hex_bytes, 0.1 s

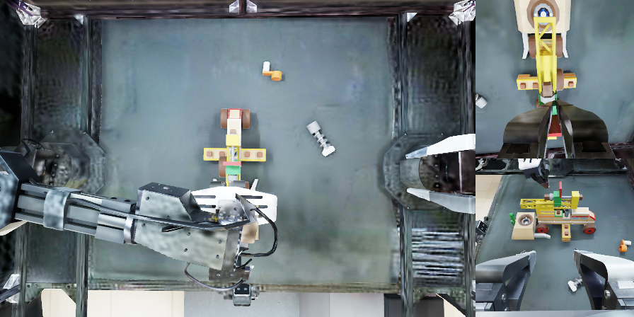R 262 380 -5, -80 60 0, 0 1 100, 43. L -29 492 -34, -7 98 17, -100 -7 1, 0. Camera 700, -2 100 4, 100 2 0

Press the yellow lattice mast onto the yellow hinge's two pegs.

80080080080A7FA7FD47E7F27F884081C8447FBFFF
